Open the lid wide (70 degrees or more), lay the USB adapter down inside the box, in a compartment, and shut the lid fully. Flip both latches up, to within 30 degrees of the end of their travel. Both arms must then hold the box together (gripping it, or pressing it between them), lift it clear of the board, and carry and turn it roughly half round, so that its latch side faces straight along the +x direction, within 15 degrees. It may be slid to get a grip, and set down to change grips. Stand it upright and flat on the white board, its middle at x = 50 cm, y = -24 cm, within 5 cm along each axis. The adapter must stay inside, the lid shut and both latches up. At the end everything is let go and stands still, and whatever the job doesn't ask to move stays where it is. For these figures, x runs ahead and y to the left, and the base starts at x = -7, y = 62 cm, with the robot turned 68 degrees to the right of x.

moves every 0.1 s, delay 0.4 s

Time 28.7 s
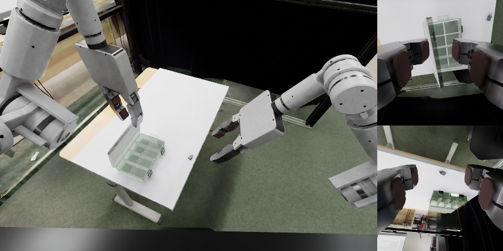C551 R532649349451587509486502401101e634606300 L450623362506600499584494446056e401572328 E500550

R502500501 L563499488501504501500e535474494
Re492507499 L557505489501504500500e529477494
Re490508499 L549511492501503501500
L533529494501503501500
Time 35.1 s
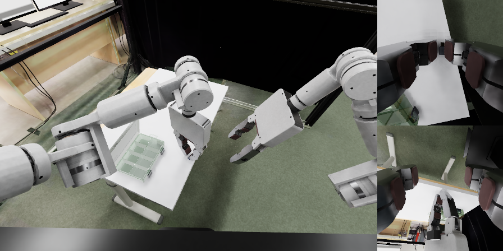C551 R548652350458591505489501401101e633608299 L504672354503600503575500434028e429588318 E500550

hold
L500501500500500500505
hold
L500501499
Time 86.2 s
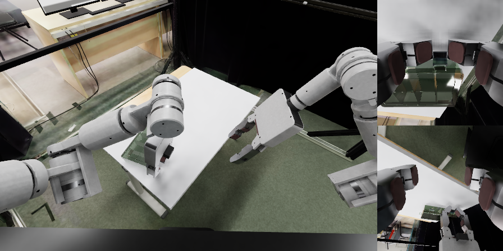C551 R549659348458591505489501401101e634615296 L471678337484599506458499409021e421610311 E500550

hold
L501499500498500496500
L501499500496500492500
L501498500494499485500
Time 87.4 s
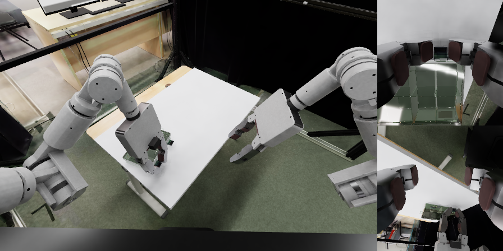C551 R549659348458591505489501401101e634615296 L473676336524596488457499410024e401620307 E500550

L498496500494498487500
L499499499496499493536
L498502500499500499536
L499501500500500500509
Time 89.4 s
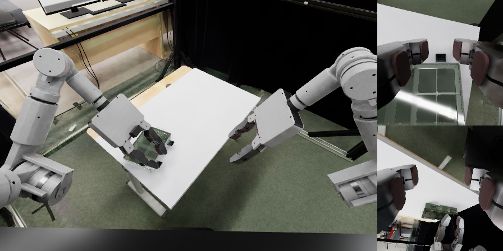C551 R549659348458591505489501401101e634615296 L473664337559576473458500409057e386623303 E500550

hold
R492501499500501500500 L494499505501500502540
R483502498500502499500 L488499509502500504540
R470504496499505497500 L475498520503500508515
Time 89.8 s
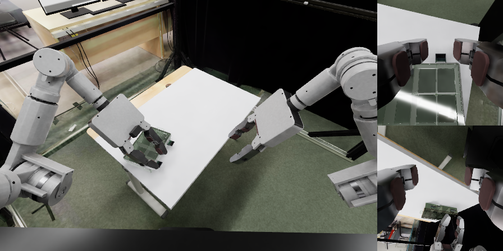C551 R549659348458591505489501401101e634615296 L473664337559576473458500409059e386622303 E500550

R459505495499507496500 L463497529504499511500
R454506494499506497500e454504509 L457495534506499512500
R454506493499506497500e450504507 L455495536506499513500
R453505492499506496500 L454495536506499513500
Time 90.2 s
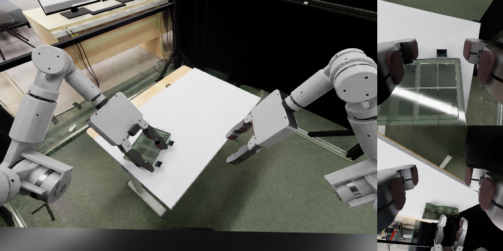C551 R544660347460591506485500401101e630615297 L469663340555579474458500409100e385620305 E500550

R452505492499506496500 L454495536506499513500
R453505493499506496500 L458498533505499512500
R454505492499506496500 L463501529505499511500
R455505492499506496500 L477510518503499507500
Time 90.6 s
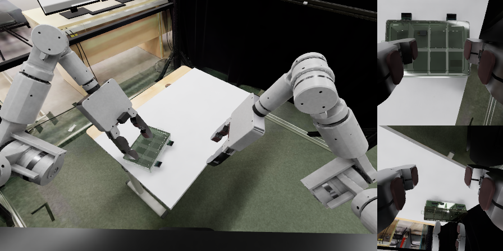C551 R525663346465593509474500403101e612616302 L451662355540590482459499409101e381609313 E500550

R456505493499506497500 L489516509501499503500
R463508495500504498500 L495522503
R472511498500502498500 L499524500
R480514501 L501521498
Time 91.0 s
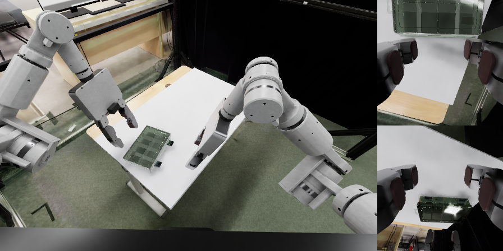C551 R506665343472595510464499407101e594612304 L434663368524596489461500408101e378600317 E500550

R486517504e497495502 L501518498
R489515504e500494504 L500510499
R492513505 L499502500
R497507503 L500500500
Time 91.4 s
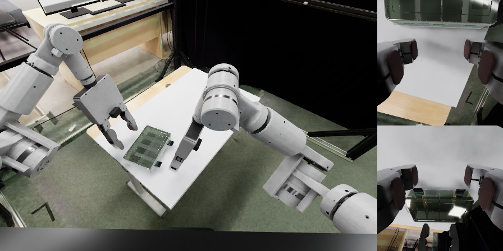C551 R492669343476596511458500409101e581609304 L433672369523597490461500408101e377603316 E500550

hold
hold
hold
R497502502
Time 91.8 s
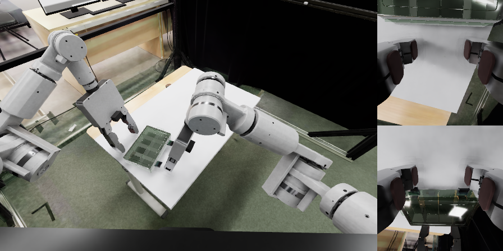C551 R487675345476596511458500409101e580608305 L433676369522597490461499408101e377605314 E500550

R495505505 L501500500
R493504505
R492502504 L501500499
R493500504e496489505 L501500499
R493498503e496488506 L502500500
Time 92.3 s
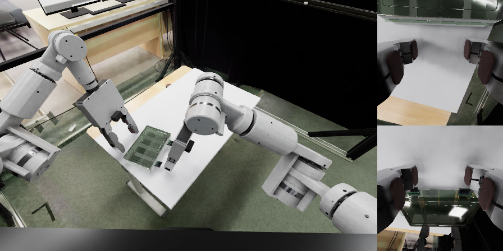C551 R486676345476596511458500409101e579607305 L433676369522597490461499408101e377605314 E500550

R495496504
R495494503 L501500499
R494494502 L502500499
R494495502 L503500499
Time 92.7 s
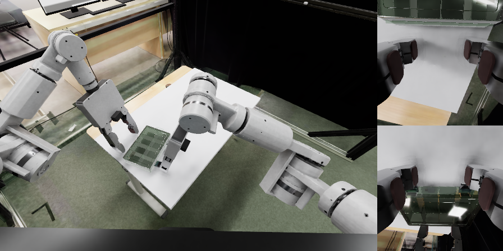C551 R482676347475596511459500409101e577605305 L433676369522597490461499408101e377605314 E500550

R496494502 L504500498
R496494502 L504500498
R495494503 L503500499
R495494502 L502500499
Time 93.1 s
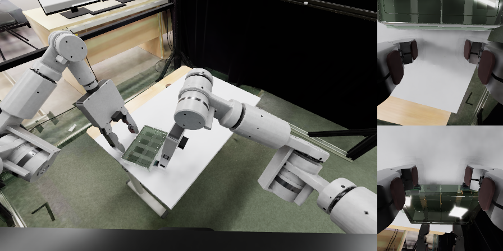C551 R481675348476596511458500409101e576602307 L433676369522597490461499408101e377605314 E500550

R494495503
R493496503
R493497503
R493497503e494489503
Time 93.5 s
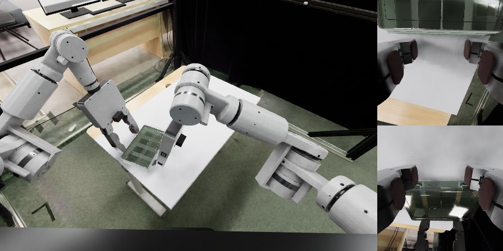C551 R479672349476596511458500409101e573600307 L434676368522597490462499408101e378605314 E500550

R493497503e494488503
R494497505
R496498503
R497499501
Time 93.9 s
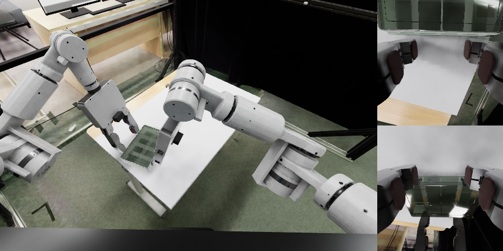C551 R476671350476596511458500409101e571597307 L434676368522597490462500408101e378605314 E500550

R500499500 L500500501
R503499499 L499500501
R508497497 L497500501
R512495495 L496500502
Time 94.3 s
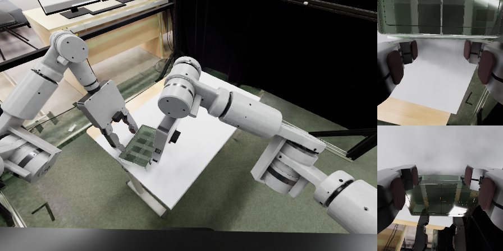C551 R474670351476597511459500409101e569594308 L433676368522597490461499408101e378605314 E500550

R507486497498507501500 L497500501
R501477500497513503500
R495484503495520505500
R491493504493527507500
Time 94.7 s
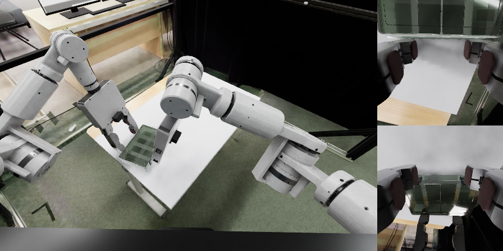C551 R476669350476596511459500409101e570594308 L434676368522597490461499408101e378605314 E500550

R490496503493528508500
R490498502494528507500
R491498502494528507500
R491497502493528507500e502506498
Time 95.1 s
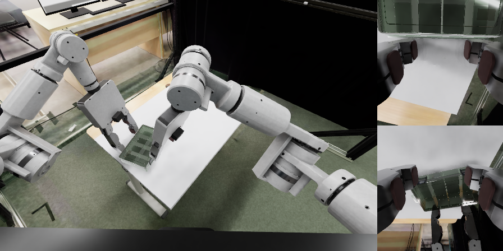C551 R476662351474596512437492423101e571595309 L433676368522597490462499408101e378605314 E500550

R491498503493528507500e503503499
R492497505494528507500
R491498503494527507500
R490499502494526507500
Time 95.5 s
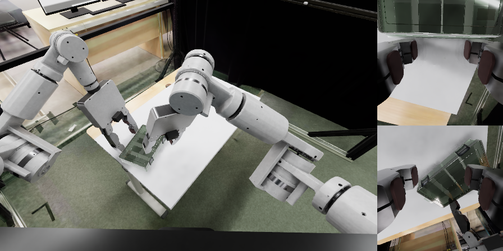C551 R472661353468594515412477460101e570600306 L433676368522597490462499408101e378605314 E500550

R492501503494524506500
R493503503495522506500
R493507503496518504500
R494510501496513503500e501501500
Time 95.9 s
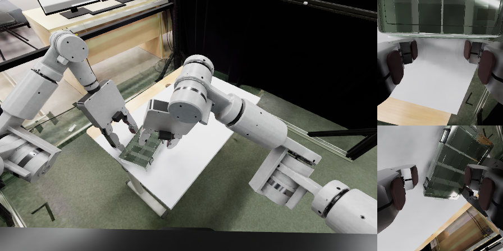C551 R468660355466592521407464503101e570602304 L433676368522597490462499408101e378605314 E500550

R497515502498507502500
R498520501
R496518501
R495513502e503496504
